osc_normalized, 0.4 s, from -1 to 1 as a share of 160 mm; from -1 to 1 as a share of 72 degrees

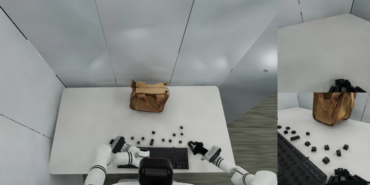R 294 -266 20, 58 58 -57, 71 -71 0, 16. L 296 241 21, 35 62 -70, 87 -49 0, 16. Camera 67 53 1246, 43 2 -90, 2 -100 -1

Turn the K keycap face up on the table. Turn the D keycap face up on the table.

[0.010, 0.010, -0.023, 0.001, -0.001, 0.001, 0.07, 0.001, 0.002, -0.020, -0.001, 0.001, -0.001, 0.05]
